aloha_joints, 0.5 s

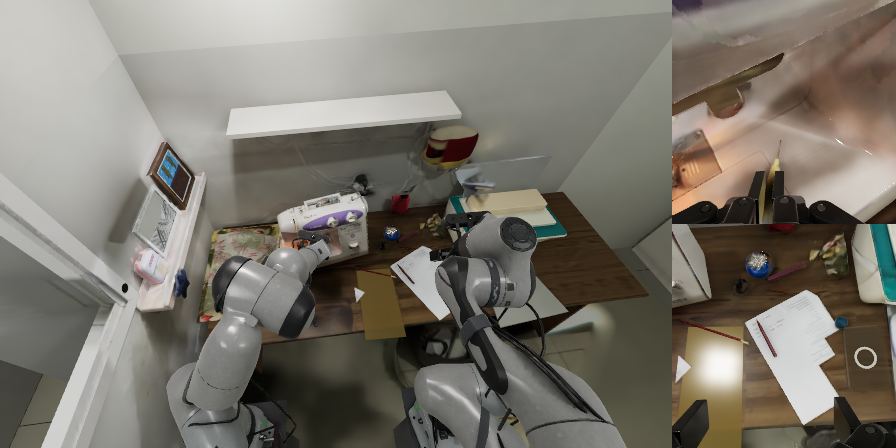R joints -5 -63 -6 -162 -2 125 -9, 345 -360 385, 44 -1 -90, -1 -100 1, 88. L joints -54 34 29 -135 0 208 -15, 608 47 103, 69 -16 -71, -32 -94 -10, 10. Camera -127 -2 1159, 63 -3 -77, -8 -100 -3
[-0.950, 0.591, 0.511, -2.361, -0.005, 3.627, -0.263, 0.11, -0.085, -1.096, -0.106, -2.830, -0.039, 2.186, -0.149, 1.00]

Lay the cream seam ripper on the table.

[-1.161, 0.494, 0.622, -2.465, -0.119, 3.580, -0.231, 0.00, 0.003, -0.772, -0.156, -2.670, 0.100, 2.239, -0.115, 1.00]
